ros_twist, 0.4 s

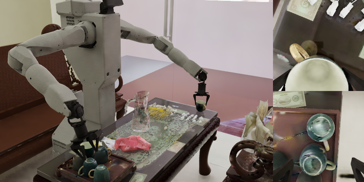R 516 -654 171, 39 2 -92, 8 -100 1, 90. L 602 458 58, 16 -38 -91, -93 -38 -1, 74. Camera 1363 -1508 912, -53 77 -34, 82 57 0

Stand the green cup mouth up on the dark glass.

right_twist: {linear: {x: 0.039, y: 0.005, z: -0.009}, angular: {x: 0.00, y: 0.00, z: -0.03}}
right_gripper: {position: 0.090}
left_twist: {linear: {x: 0.000, y: 0.000, z: 0.000}, angular: {x: 0.00, y: 0.00, z: 0.00}}
left_gripper: {position: 0.034}
